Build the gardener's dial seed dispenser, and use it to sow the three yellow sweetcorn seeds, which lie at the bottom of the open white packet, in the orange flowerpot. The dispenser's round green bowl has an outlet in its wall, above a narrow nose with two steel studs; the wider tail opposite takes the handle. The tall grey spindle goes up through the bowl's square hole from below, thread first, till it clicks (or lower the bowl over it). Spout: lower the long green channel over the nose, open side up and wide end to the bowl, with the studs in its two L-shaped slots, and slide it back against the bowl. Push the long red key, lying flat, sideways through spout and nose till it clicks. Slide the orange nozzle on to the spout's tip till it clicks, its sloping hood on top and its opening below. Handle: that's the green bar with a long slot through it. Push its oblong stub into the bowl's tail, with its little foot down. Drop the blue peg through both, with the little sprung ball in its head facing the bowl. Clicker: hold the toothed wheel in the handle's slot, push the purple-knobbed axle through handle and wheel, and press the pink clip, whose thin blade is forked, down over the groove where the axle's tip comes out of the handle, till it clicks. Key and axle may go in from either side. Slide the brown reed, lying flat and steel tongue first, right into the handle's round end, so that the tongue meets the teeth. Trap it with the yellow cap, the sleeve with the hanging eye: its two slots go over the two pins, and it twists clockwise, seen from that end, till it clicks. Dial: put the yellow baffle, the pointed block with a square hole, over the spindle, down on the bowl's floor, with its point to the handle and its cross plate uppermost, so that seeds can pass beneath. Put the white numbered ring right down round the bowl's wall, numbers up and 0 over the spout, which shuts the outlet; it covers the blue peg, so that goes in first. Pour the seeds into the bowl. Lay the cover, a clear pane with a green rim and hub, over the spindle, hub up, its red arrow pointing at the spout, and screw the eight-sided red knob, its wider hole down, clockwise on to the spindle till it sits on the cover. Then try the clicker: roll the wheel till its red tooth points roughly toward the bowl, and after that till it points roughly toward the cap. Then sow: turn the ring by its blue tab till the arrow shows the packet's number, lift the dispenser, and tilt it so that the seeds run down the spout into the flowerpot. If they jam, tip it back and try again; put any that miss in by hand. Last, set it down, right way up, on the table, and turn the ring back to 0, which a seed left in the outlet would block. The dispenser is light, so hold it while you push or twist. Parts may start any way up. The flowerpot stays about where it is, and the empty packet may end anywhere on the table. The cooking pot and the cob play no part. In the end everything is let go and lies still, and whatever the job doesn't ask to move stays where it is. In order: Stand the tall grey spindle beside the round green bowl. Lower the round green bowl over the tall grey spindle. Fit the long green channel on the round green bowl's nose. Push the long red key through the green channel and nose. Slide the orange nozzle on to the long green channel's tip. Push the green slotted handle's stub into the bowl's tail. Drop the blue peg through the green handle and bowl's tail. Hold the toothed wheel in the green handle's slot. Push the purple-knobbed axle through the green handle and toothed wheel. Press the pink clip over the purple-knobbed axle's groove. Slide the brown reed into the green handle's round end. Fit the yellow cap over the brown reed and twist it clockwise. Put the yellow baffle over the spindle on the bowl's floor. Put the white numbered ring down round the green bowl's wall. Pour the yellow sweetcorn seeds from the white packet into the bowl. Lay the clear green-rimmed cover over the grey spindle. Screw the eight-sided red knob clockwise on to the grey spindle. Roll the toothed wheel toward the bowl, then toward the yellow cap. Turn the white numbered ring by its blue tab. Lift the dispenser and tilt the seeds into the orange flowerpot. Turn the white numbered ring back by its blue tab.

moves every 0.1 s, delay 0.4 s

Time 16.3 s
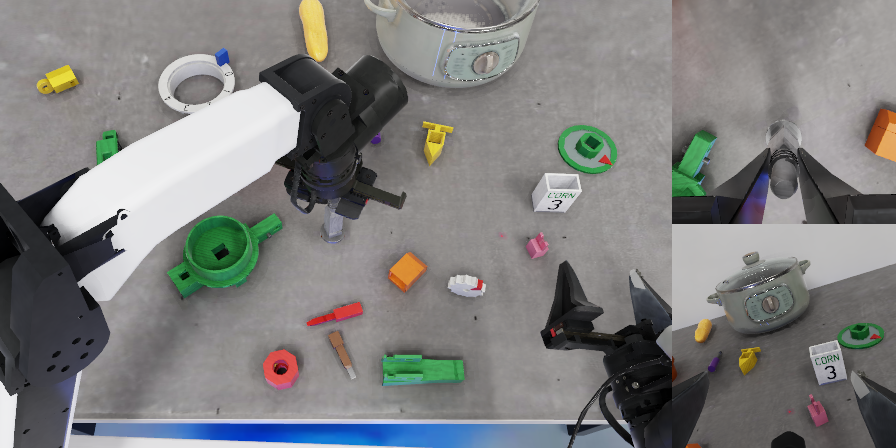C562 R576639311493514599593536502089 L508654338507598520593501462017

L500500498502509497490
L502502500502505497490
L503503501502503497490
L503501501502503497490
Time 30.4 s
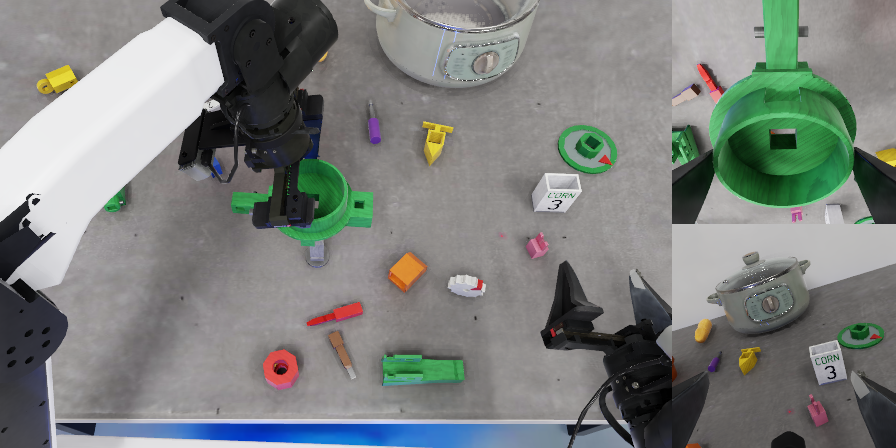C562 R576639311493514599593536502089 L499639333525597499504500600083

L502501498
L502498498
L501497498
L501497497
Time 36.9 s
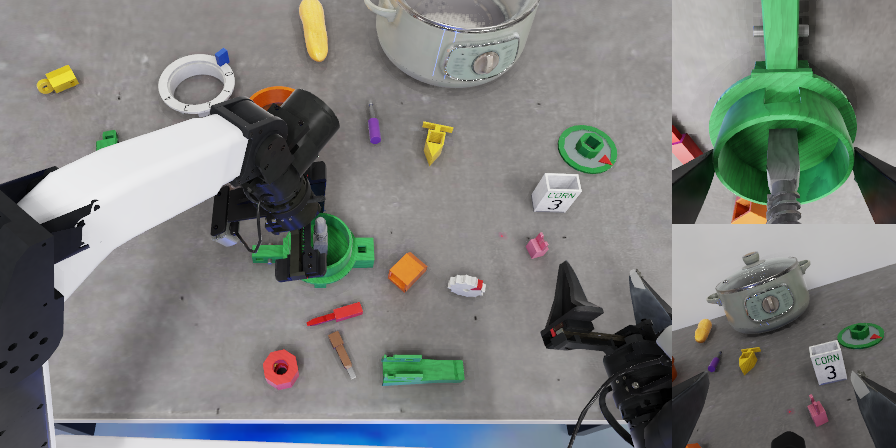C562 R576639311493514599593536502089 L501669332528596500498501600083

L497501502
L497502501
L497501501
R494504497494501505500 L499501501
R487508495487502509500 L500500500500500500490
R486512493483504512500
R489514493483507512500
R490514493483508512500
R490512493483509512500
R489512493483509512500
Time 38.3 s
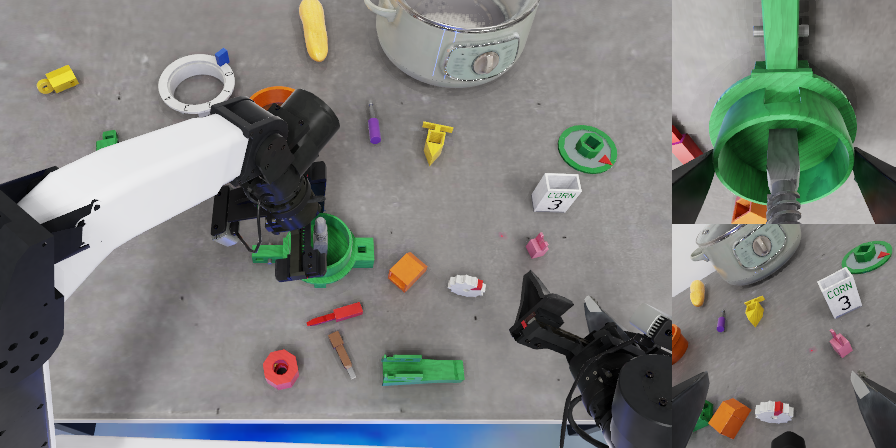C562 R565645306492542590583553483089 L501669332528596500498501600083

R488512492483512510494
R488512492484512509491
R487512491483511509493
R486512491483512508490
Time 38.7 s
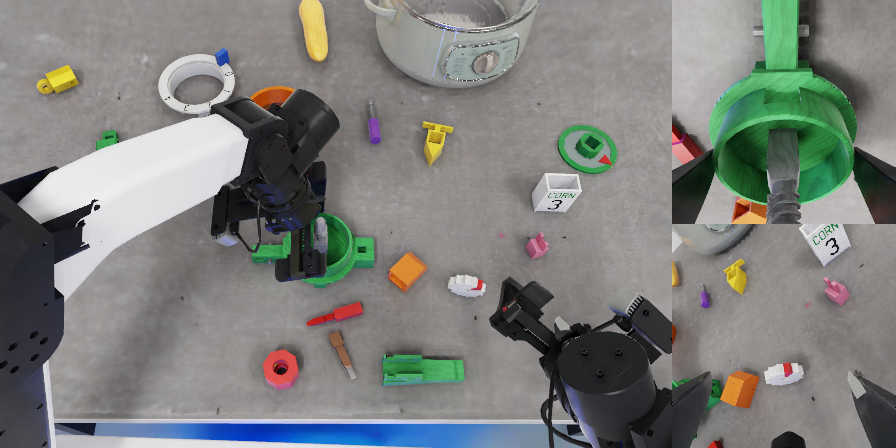C562 R559649303493560580573558463084 L501669332528596500498501600083

R485512491483512508493
R486512490483513507491
R486512490483513506494
R486512490483514505491
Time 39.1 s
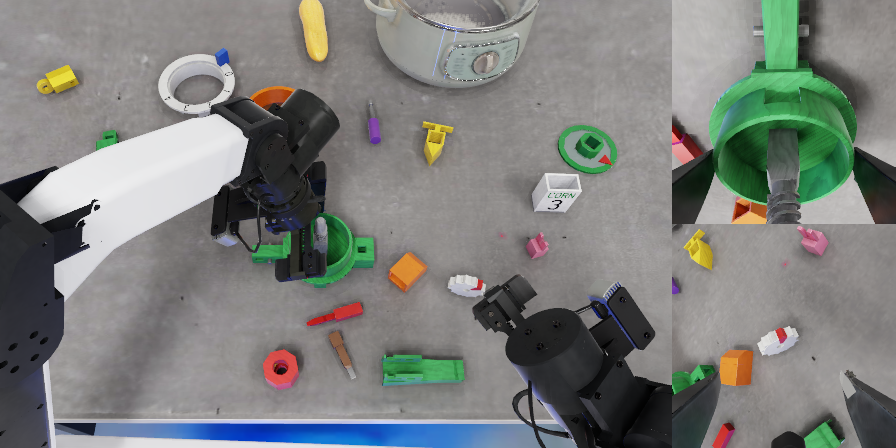C562 R553652301495574567560556442073 L501669332528596500498501600083

R487512490483514504493
R487512490483514504490
R487512489483514503493
R487512489483514502491
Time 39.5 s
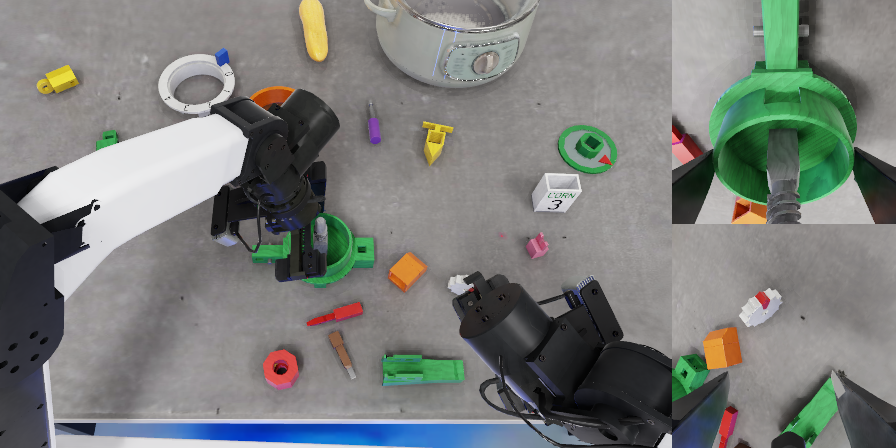C562 R547656298497586551545547424062 L501669332528596500498501600083

R488512489483514501494
R489511489484514500493
R492509490486512499495
R494507492488510499500
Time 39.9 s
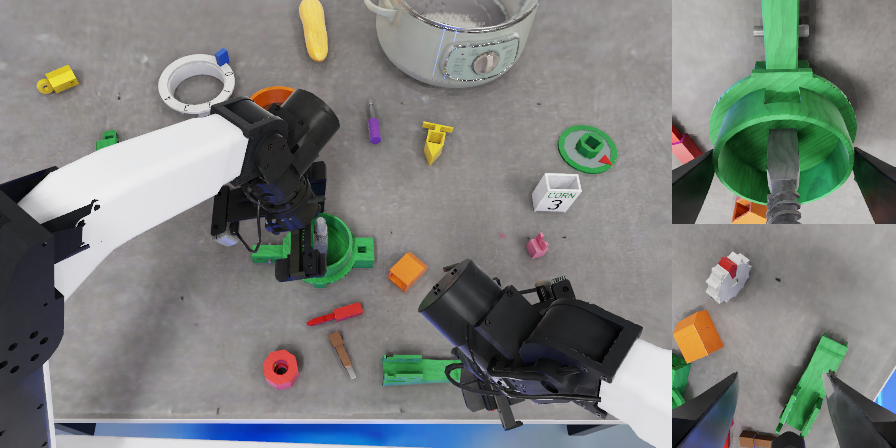C562 R540660296498594533528532410051 L501669332528596500498501600083

R499505494492507499500
R500504494493506498500
R500504494493505497500
R499505494492506497500
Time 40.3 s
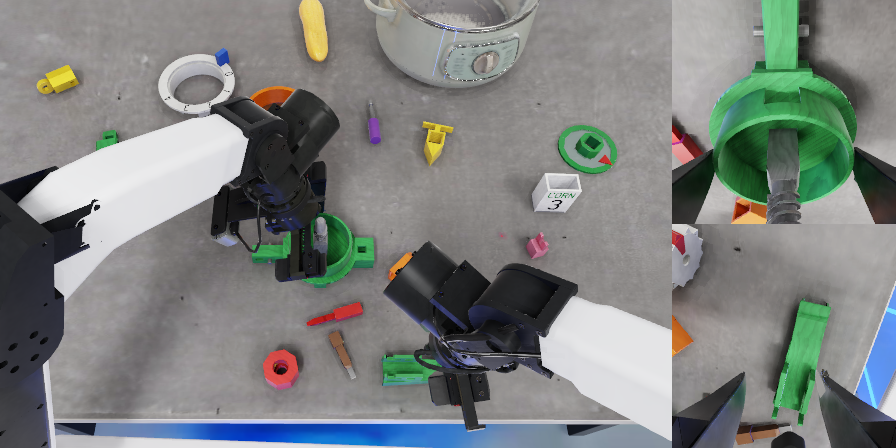C562 R534663293499599516513516402043 L501669332528596500498501600083

R499505493492506498500
R498505493492506498500
R500504494494505497500
R503503495496503497500
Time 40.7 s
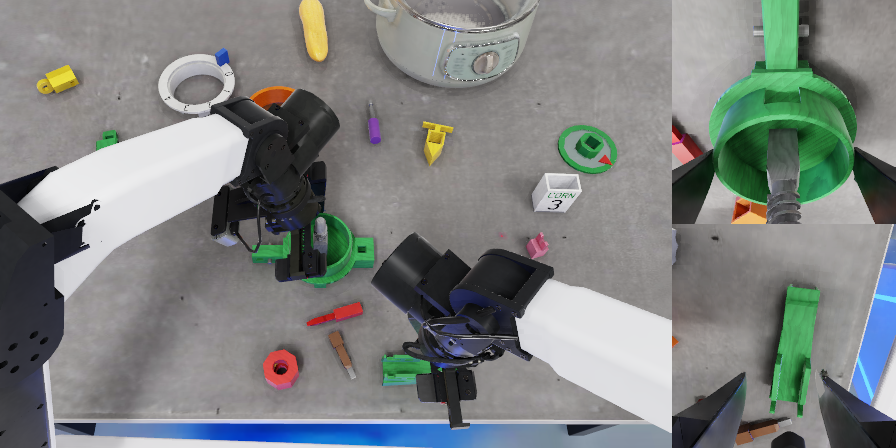C562 R532664293499600509506509401043 L501669332528596500498501600083

R505502496498501497500
R505501496498500498500
R505501496498500498500
R505502496498500497500
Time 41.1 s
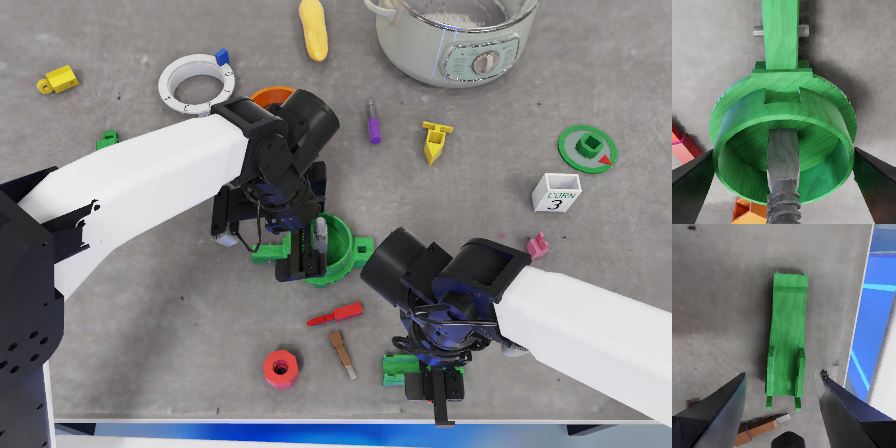C562 R530665292499600502500502400043 L501669332528596500498501600083

R505502497498500497500
R505502497498500497500
R505502497498500497500
R505502497498500497500
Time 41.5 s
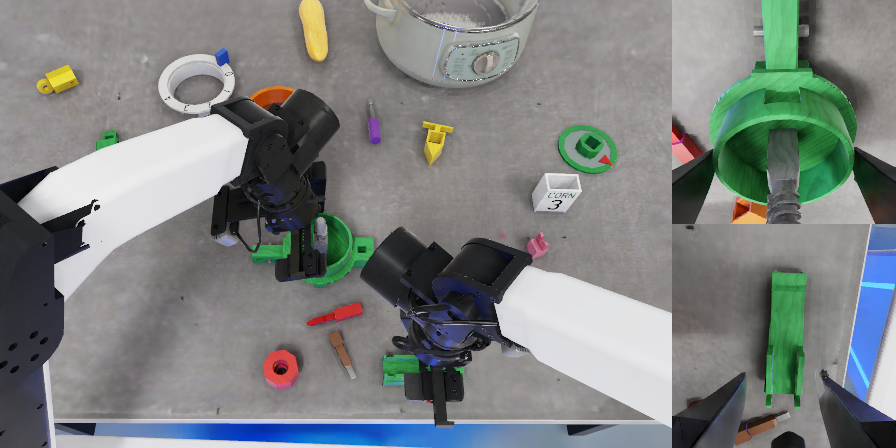C562 R530665292499600502500502400043 L501669332528596500498501600083

R505502497498500497500
R505501497498500497500
R505501497498500497500
R506501496498500497500
R506502496
R505502497
R505511497499500498500
R505519498
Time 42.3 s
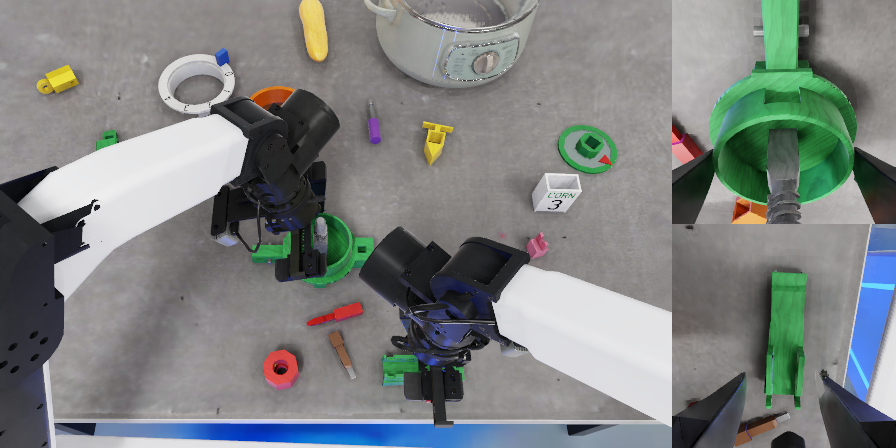C562 R530665292499600502500502400043 L501669332528596500498501600083

R504519499
R503516500
R503514499499501498500
R504513498
R504512498
R504508498
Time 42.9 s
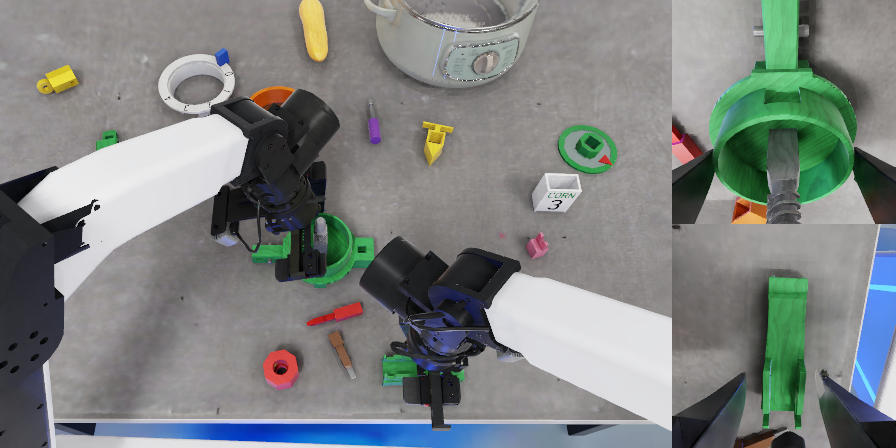C562 R530670292499600502499502400043 L501669332528596500498501600083

R504507498
R505508498
R505510498
R505509498
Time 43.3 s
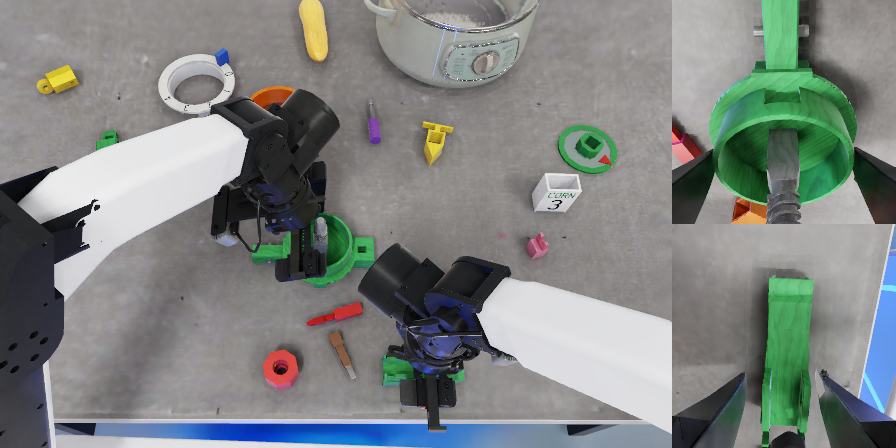C562 R530674292499600502499502400043 L501669332528596500498501600083

R505506498
R505504497
R505503497
R505503497
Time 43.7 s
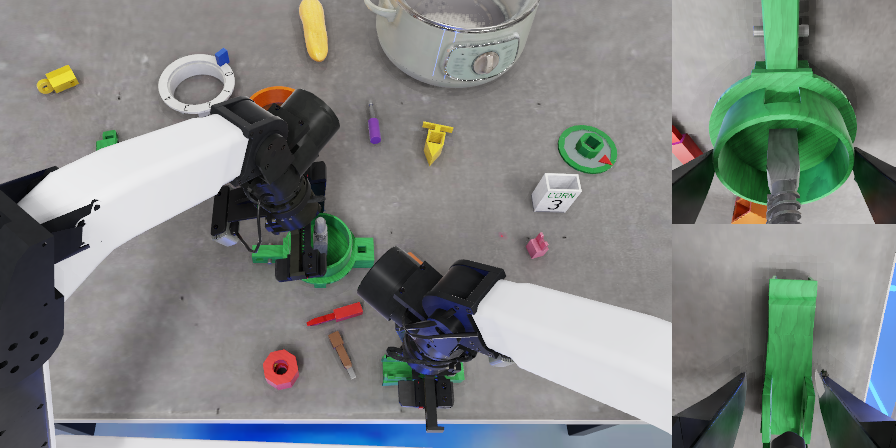C562 R530676292499600502499502400043 L501669332528596500498501600083

R505503497
R505503497
R505503497
R505503497
R505502497
R504501498
R503500499
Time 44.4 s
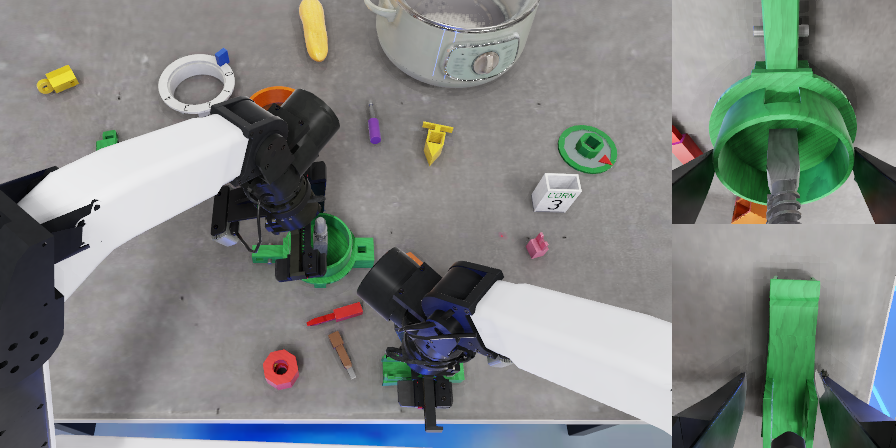C562 R529677292499600502499502400043 L501669332528596500498501600083

R502500499
R502500499
R502500499
R502500499
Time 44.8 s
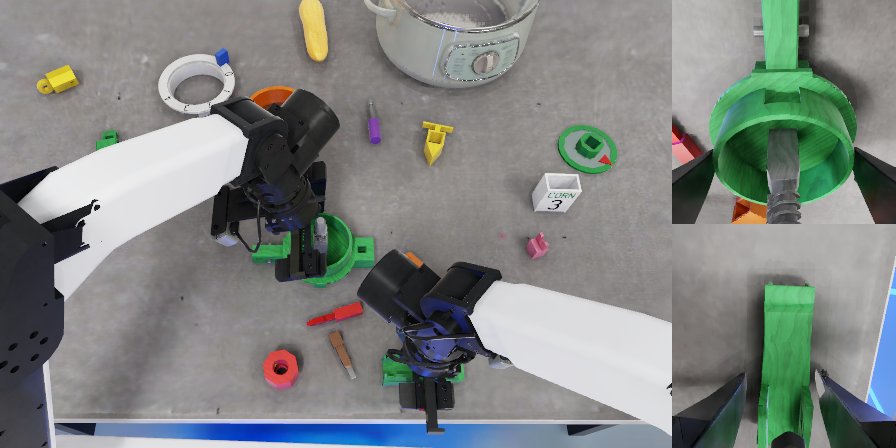C562 R530678291500600501499501400043 L501669332528596500498501600083

R502500499
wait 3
R501500500500500500460
R500500500500500500460
R500500500500500500472
R500500501500500500473
R500500501500500500473
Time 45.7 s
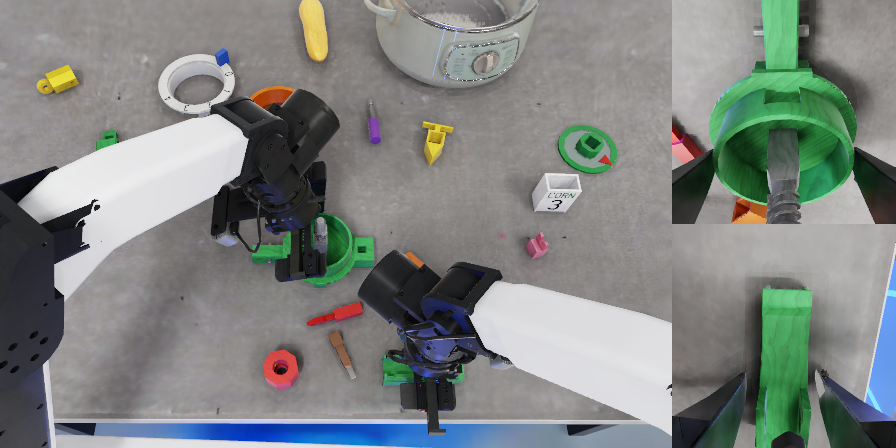C562 R531678291501600501499501400036 L501669332528596500498501600083

R500500501500500500473
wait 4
L500500500500500500514
L500501500500500500505
hold
hold
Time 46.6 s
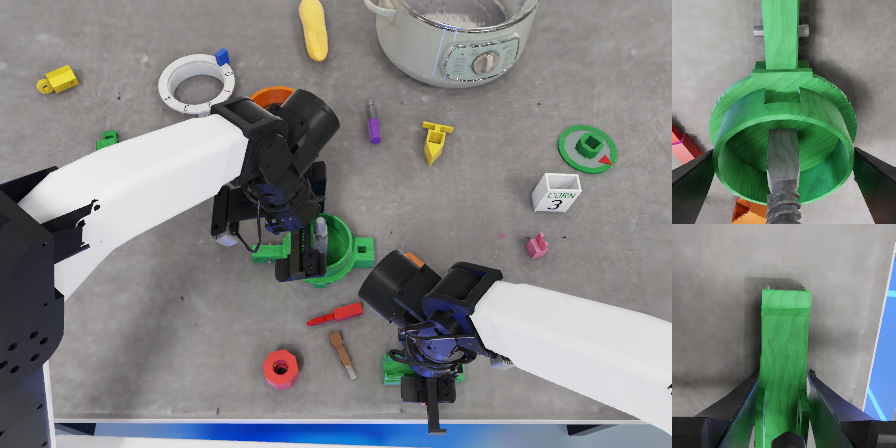C562 R531678291501600501499501400028 L501669332528596500498501600083

hold
hold
R499484501500499501490 L495485500
R499468502500499502490 L491470500500501498500
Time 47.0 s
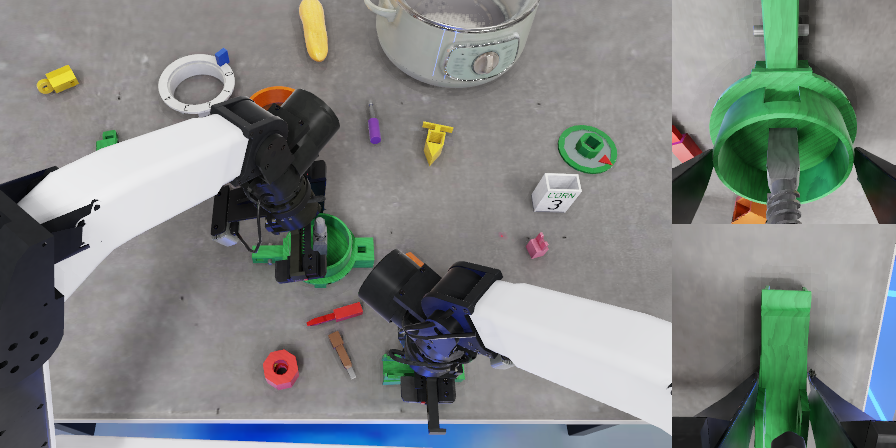C562 R531678291501600501499501400028 L501669332528596500498501600087

R493460510500496509490 L490462504503503491500
R489463516499492514490 L491466507505506486500
R485469521500489517490 L494473509506508483500
R483472522501488519490 L497477510507509482500
R482474522502488520490 L499479511508509481495
R480474524503488521490 L499479511509508481495
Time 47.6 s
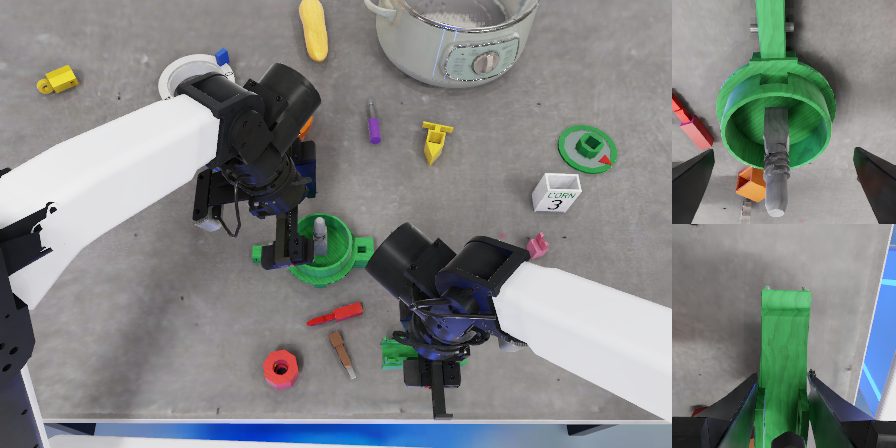C562 R529666295494600502501502400028 L498659333535594502500498600087

R479474524504488521490 L500479511510508481489
R479474525505489521490 L500479512511507481491
R479473525506489521490 L500479512511507481487
R479472526507490521490 L499479512512507481491
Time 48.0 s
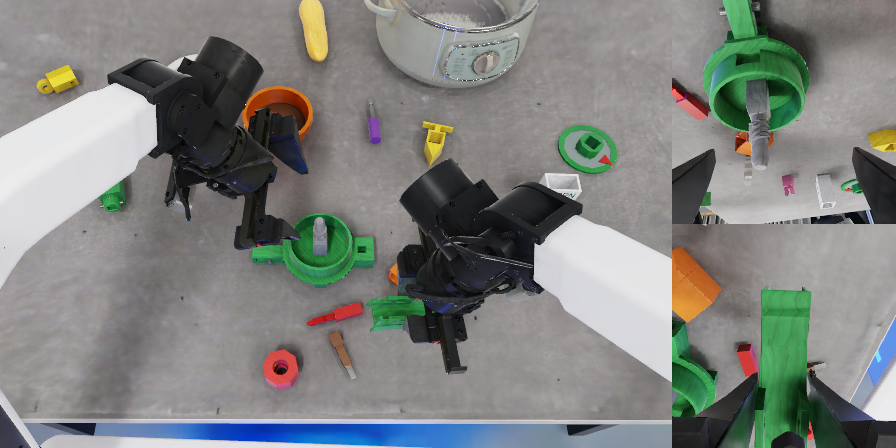C562 R524656304471596501512504401028 L496651337555583504507490599084

R480472526507490521490 L499478512512506481488
R480471526508490521490 L499477512513506481491
R480471525508491522490 L500477512513505481487
R479470525509491522490 L499477512514505481491
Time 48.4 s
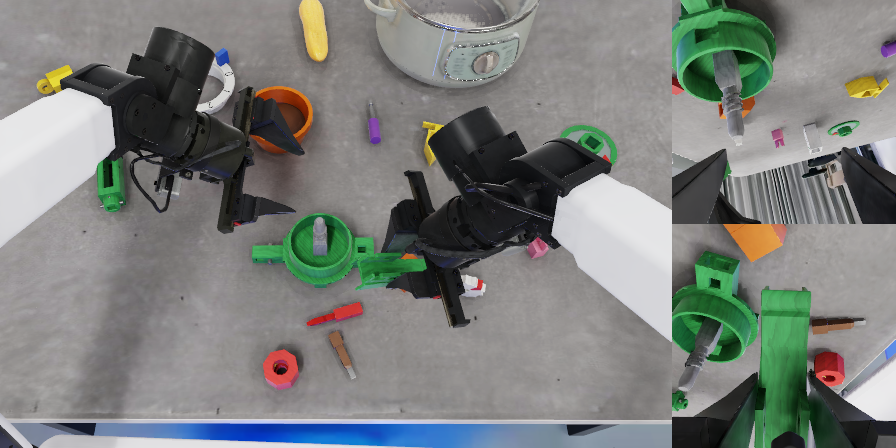C562 R519647313449586501521513403028 L495644341573567508511477597069

R479470526510492522490 L499476512514504481488
R480469527510492522490 L498475512514504480491
R480469527510493522490 L498474511514503480488
R481468526511493522490 L498474511514502481492
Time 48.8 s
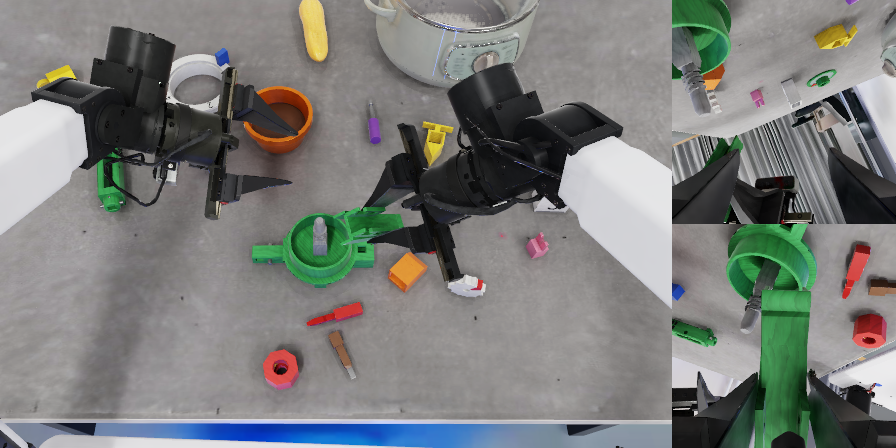C562 R513638323429571501525526407028 L495637345587547511509462592053

R487477516508496515490 L500481507510502488500
R489479514507497513490 L499482507509501489500
R488479515507497514490 L498484506508501488500
R488478516508496514490 L497484506509501488500
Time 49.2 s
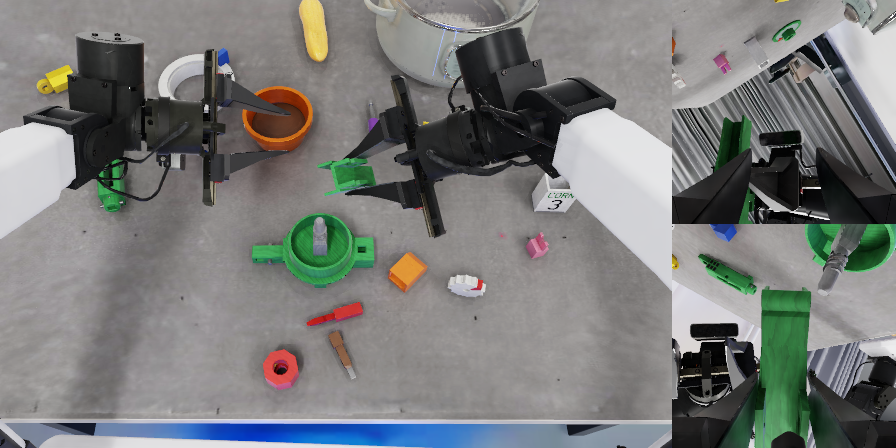C562 R507630333414551502523542412028 L494630350596524514500447585038

R492483510506497510490 L499486503507501492500
R493485508505497509490 L500490500504501496500
R493487508505498508490 L500495499
R493487508505498508490 L500498499
